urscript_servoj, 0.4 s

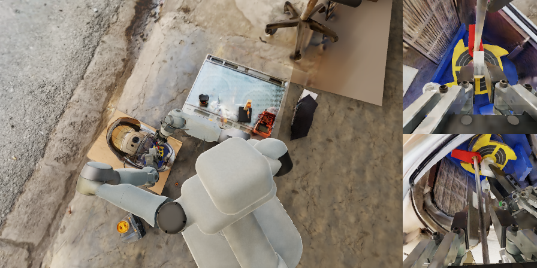R joints -36 90 -12 74 150 32 66, 428 197 203, 0 62 -79, -100 -1 -1, 26. L joints 161 50 -50 -101 -102 -28 -25, 402 212 123, 54 -26 -80, -43 -90 0, 12. Camera 23 89 1531, 23 -13 -96, -49 -87 0
servoj([-0.6301, 1.5686, -0.2066, 1.2905, 2.6148, 0.5539, 1.1518]) # right
rq_move(189) # right
servoj([2.8020, 0.8803, -0.8720, -1.7641, -1.7744, -0.4970, -0.4448]) # left
rq_move(225) # left

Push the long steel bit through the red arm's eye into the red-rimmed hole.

servoj([-0.6186, 1.5028, -0.2002, 1.3994, 2.6174, 0.5850, 1.2234]) # right
servoj([2.8024, 0.8806, -0.8681, -1.7679, -1.7693, -0.5075, -0.4523]) # left
rq_move(185) # left
